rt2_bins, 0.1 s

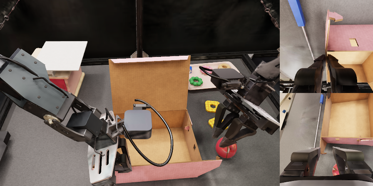R -30 -146 107, -28 56 -78, 96 12 -26, 26. L -61 61 72, -2 -50 -86, 100 -1 -1, 2. Camera -314 55 530, 73 -6 -69, -8 -100 0

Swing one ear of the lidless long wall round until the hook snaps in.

0 122 128 128 124 124 131 151 128 128 128 128 128 128 255
